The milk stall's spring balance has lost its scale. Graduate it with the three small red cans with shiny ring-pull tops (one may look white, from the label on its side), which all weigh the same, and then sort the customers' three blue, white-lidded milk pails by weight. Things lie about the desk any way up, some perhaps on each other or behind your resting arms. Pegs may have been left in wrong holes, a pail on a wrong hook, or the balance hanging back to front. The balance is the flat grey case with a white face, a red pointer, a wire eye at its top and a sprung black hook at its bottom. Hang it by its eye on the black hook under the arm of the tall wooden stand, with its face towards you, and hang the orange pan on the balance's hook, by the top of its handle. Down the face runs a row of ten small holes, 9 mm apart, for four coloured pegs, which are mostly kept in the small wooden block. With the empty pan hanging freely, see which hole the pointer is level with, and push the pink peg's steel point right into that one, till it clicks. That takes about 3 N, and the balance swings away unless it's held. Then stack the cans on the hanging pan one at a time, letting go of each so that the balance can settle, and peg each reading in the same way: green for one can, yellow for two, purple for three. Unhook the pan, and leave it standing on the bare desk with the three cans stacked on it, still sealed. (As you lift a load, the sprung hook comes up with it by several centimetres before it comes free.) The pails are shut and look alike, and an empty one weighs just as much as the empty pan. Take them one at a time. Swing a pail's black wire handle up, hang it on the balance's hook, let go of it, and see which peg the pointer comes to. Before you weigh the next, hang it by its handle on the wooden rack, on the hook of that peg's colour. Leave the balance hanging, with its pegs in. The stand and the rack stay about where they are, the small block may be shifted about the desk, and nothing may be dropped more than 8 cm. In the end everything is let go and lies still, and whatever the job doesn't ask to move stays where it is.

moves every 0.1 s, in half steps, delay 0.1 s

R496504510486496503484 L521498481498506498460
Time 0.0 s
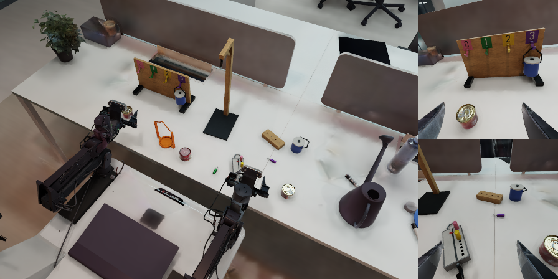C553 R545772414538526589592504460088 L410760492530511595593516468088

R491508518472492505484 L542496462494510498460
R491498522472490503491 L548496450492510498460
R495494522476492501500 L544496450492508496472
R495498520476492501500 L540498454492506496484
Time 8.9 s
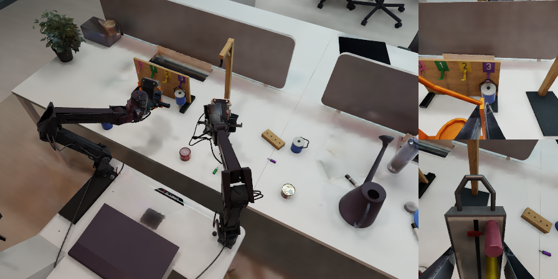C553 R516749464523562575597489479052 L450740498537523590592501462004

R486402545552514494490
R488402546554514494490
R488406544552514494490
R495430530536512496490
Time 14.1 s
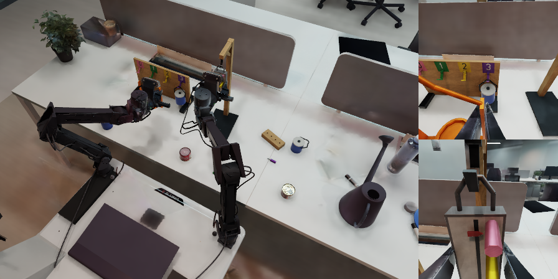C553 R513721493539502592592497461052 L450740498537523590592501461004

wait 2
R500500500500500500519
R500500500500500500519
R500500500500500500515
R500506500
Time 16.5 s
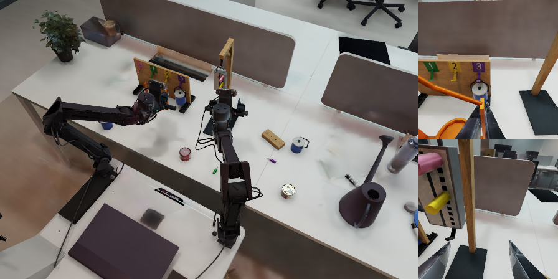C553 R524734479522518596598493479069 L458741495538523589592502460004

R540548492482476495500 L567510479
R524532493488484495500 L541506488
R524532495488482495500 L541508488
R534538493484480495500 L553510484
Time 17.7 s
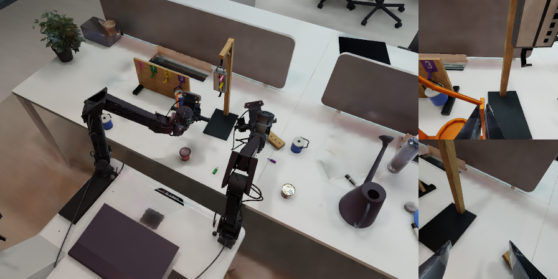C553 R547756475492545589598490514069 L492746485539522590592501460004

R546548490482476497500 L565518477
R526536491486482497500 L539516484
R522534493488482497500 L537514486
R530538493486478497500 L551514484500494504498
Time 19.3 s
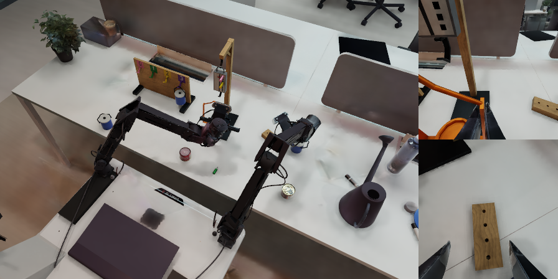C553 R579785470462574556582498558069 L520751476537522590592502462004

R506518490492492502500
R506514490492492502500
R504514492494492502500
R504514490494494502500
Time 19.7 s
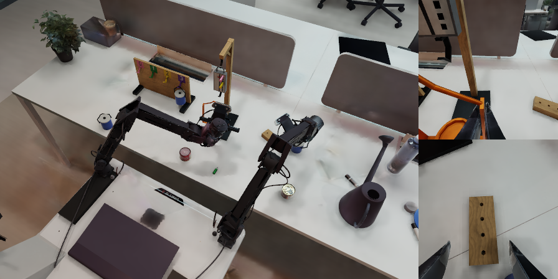C553 R581787470460576551579500561069 L520751476537522590592503462004

R504516490494494502500
R502512492494494502500
R498508492496496502500
R494504494
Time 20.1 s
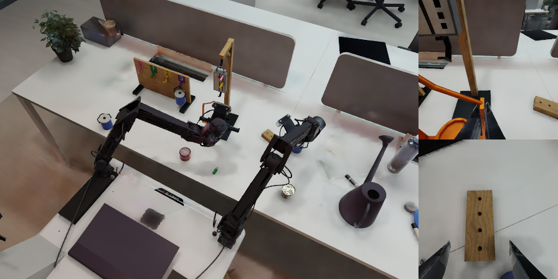C553 R583789469458577549577502564069 L520752476537522590592503462004

R494502494
R494502494
R494504494
R496502496
hold
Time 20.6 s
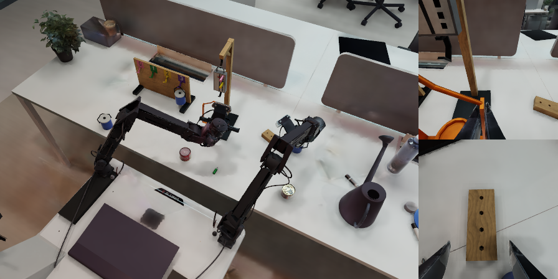C553 R582790468457577548577503564069 L520752476537522590592503462004

hold
hold
hold
R489520516500500500495 L509502524
R479540533502498500495 L518504551
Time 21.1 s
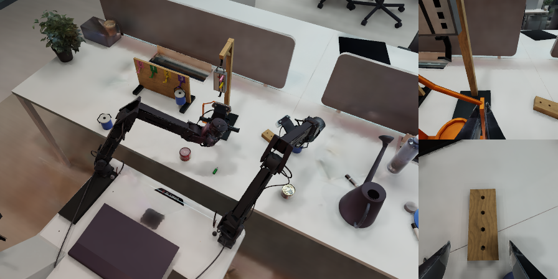C553 R582790468457577548577503564068 L520752476536522590592503462004

R472552539 L525504559
R472548535 L526504549
R483542521 L525502529
R497522512 L521510517500506498498
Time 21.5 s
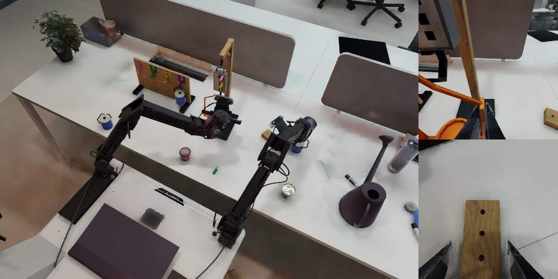C553 R577798474456576547575502566065 L522752487534523591593503464004

R502506506 L517518513
L516520511
L514514505
L512512503
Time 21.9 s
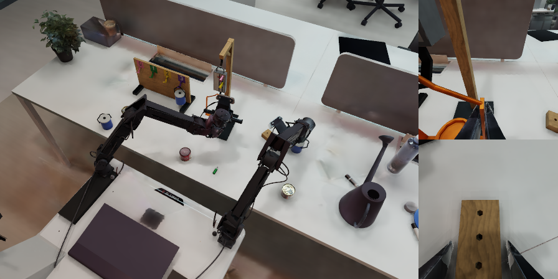C553 R577799475457577548575502566065 L524755490535523591593503463004

L510514500
L510516500
L508520500
L508520498
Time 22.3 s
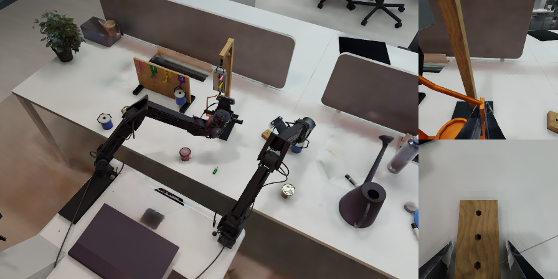C553 R577799475457577548576502565065 L524757491535522591593503463004

L508514498
L508512498
L508510498
L508510498
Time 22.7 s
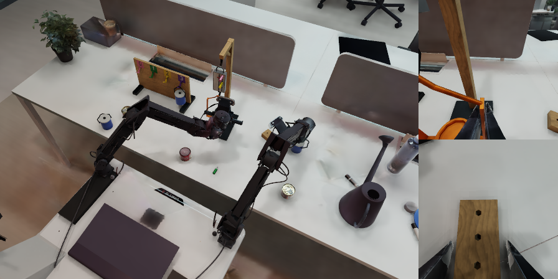C553 R577800475457577548576502565065 L524758491535522591593502463004

L508508498
L508508498
L506506498
L504502498
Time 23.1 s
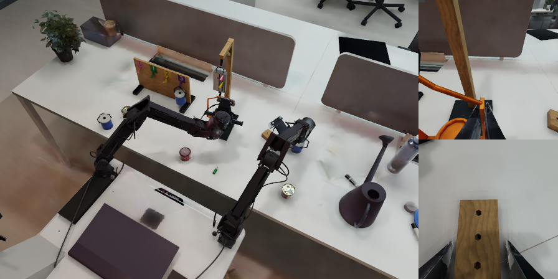C553 R577800475457577548576502565065 L525759491536522590593502462004

hold
hold
hold
R500500500500500500460 L500500500500500500520
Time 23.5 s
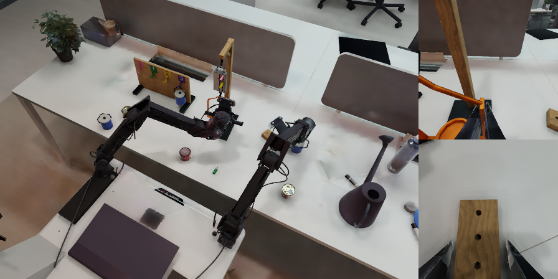C553 R577800475457577548576502565065 L525759491537522590592502462004

R500500500500500500460 L500500500500500500520
R500500500500500500460 L500500500500500500513
R500500500498500500460
R498500500498500500460
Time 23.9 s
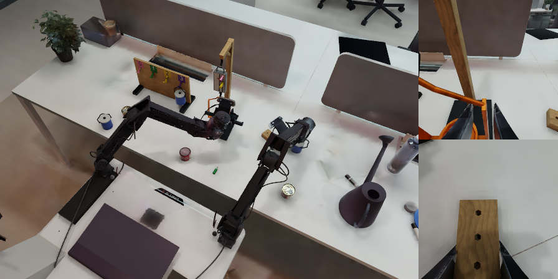C553 R577800475457577548576502565044 L525759491537522590592502462022

R500500500500500500460
hold
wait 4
R492478496 L489494472500500500524
R482456491 L476488445500500500524
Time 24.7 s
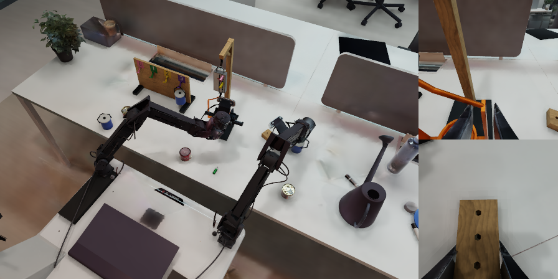C553 R577800475457577548576502565044 L525759490537523590592503462028

R482454491 L478484447500500498513
R460458490504496500490 L469466469500508496500
R441470483506494500490 L453460484500514496500
R427474479506492500490 L451450486502518494500
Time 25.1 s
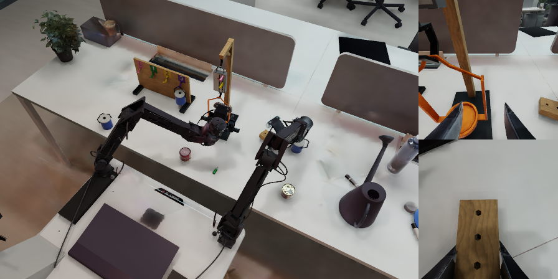C553 R572796471457579545576504565044 L520757481541523588590503457046

R452474494508494500490 L470462489502514494500
R456472494510496500490 L480472493502518496500
R447476486510496500490 L478476499500524498500
R433474481508494500490 L474466503500528494500
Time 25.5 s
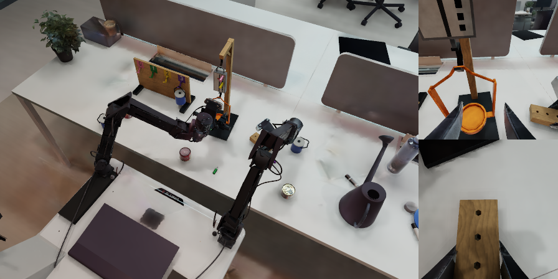C553 R561795466456579543573505568044 L514751479551522583585501447046

R452474496510494500490 L482472503502518494500
R454482494508494500490 L486476503502524496500
R447492486508496500490 L482476503502532496500
R448490488508496502490 L482472507502528494500
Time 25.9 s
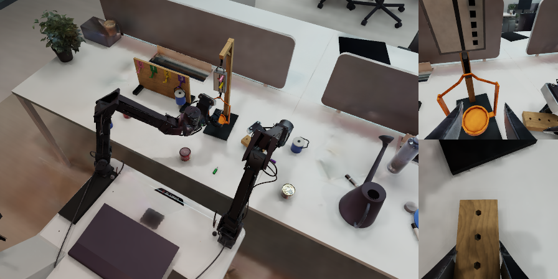C553 R550795462455579542571504570044 L510747480564521574576499435046

R472500503508496502490 L484470507502532492500
R495514512510498500490 L484476505502540494500
R500516510508500502490 L484472509502546492500
R498516508506498502490 L486470509504546492500
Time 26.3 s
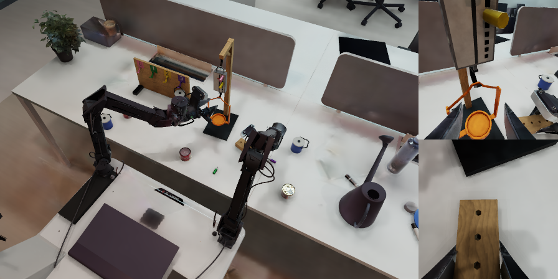C553 R545798461454579542570503571044 L506742484579518559560497420046

R498502508506498502490 L490474508504548492500
R500498508 L490478506502548492500
R498498506 L490478506502548492500
R498498506 L492478508504548494500
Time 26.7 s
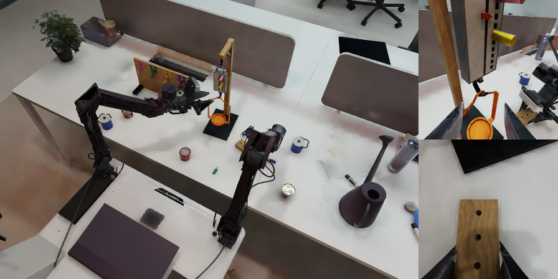C553 R545800461454578542570502571044 L503738487593513534535494406046

R500498506 L494476508504548492500
R500498504 L494486508502548494500
R498498504 L494490508502548494500
R498498506 L492486508502548494500
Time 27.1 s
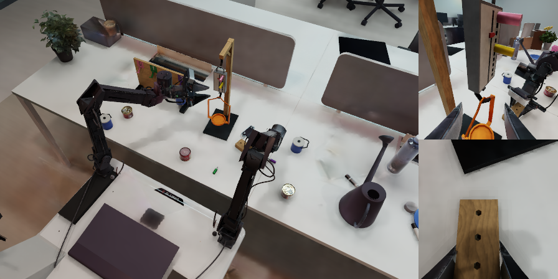C553 R545800461454578542570502571044 L502734491599508506507494400046

R498498504 L492486508502550494500
L490488510502550494500
L500492504502546496500
L512492499500544496500
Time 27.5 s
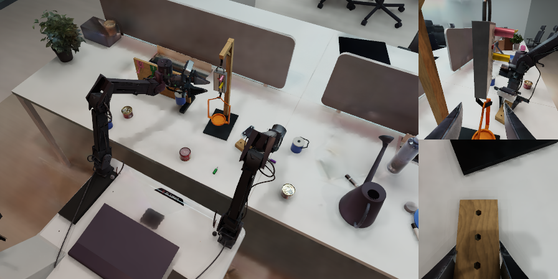C553 R545800461453577543570502572044 L501731495597503477477497403046

L523496487500528498500
L523500483498512502500
L523500483
L519502489
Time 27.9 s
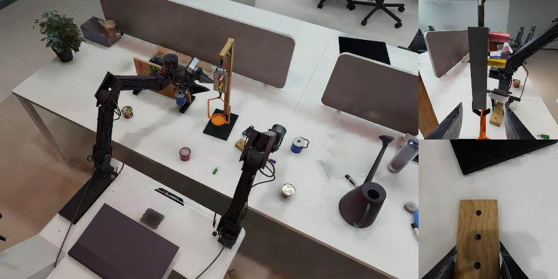C553 R545800462454577543570502572044 L506730493592501462462498408046

L516504495
L514504497
L514502495
L514502495
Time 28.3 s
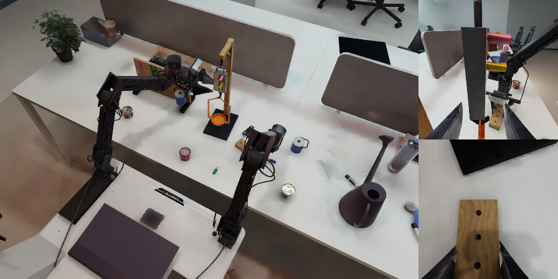C553 R545800462454577543570502572044 L508730493593501462462498407046

L512502497
L506502498
L502504500
hold
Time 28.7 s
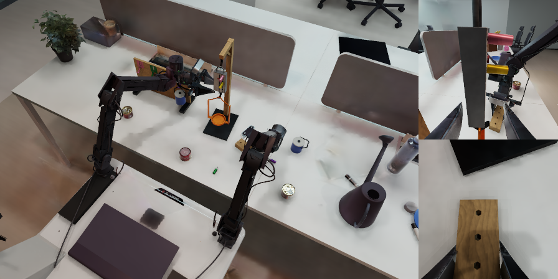C553 R545800462454577543570502572044 L510730492593502462462497407046

hold
R500498500500500500520
R500498500500500500520
R500500500500500500517
hold
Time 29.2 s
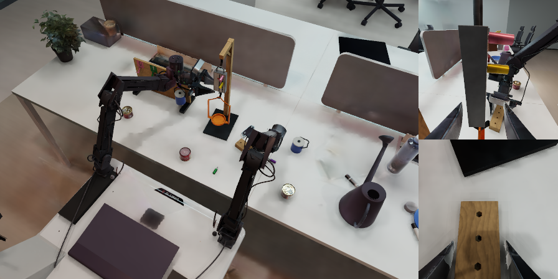C553 R545799462453577544570502572061 L510730492593502462462497407046

hold
hold
hold
hold
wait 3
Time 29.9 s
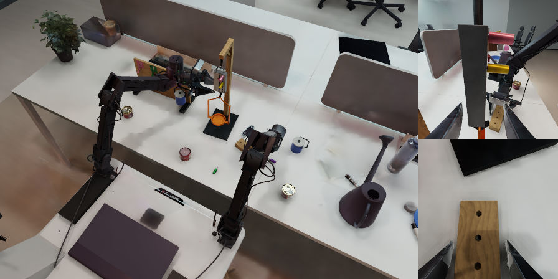C553 R545800462453577543570502572063 L510730492593502462462497407046

hold
R517476485
R531450469
R548446462494496492500
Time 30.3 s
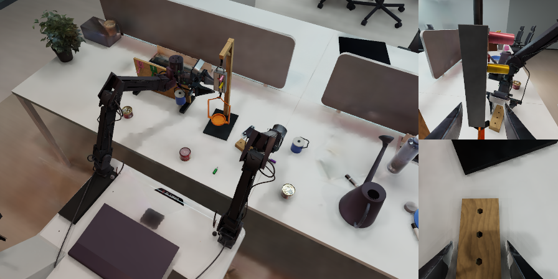C553 R546797460454577543570502571063 L510730492593502462462497407046

R554458460487490485500
R544478462485488483500
R546488458479484481500
R556496456475482477500
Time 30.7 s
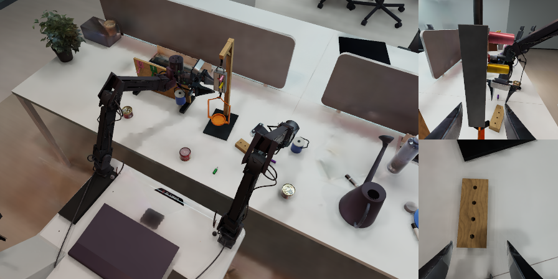C553 R557789455460584537567499575063 L510730492593502462462497407046

R539500468481488483500
R533502469483488485500
R535502472483488485500
R535500472483488483500
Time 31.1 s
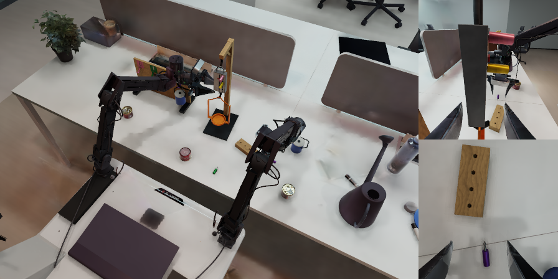C553 R567787449469592523559499580063 L510730492593502462462497407046

R525502475486492489500
R519502481488492491500
R519502483490494494500
R519502483490494494500
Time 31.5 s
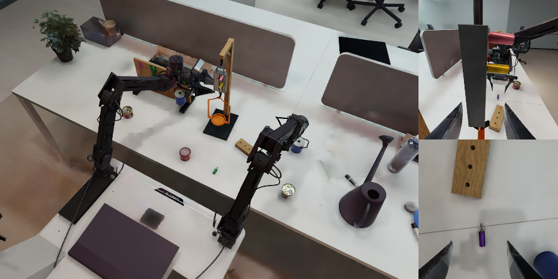C553 R572787447476596517556499583063 L510730492593502462462497407046

R515502485490494494500
R513502487492494494500
R513502487492496496500
R513502487492496496500
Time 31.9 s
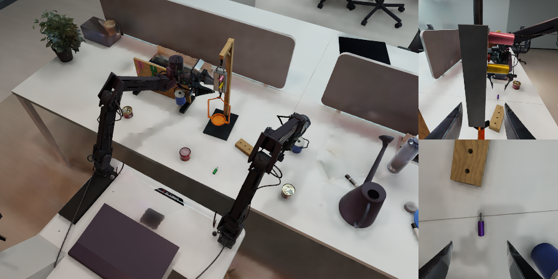C553 R575786445480597513553500585063 L510730492593502462462497407046

R511502486492496496500
R504502490494498500500
R500504494
R498504494
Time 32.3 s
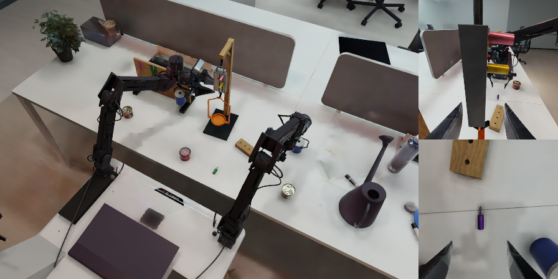C553 R577786444482598511552500585063 L510730492593502462462497407046

R498504494
R498504496
R498502496
hold
